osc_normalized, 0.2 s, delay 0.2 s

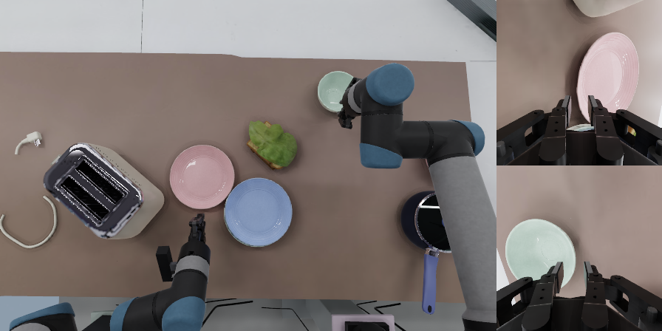R 729 -268 122, 21 -4 -98, -96 19 -21, 26. L 395 130 85, 60 4 -80, 80 6 60, 22. Camera 441 5 875, 15 -1 -99, 2 -100 1

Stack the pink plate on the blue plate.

[0.000, 0.000, 0.000, 0.000, 0.000, 0.000, 0.39, 0.079, 0.008, -0.114, 0.000, 0.000, 0.000, 0.48]
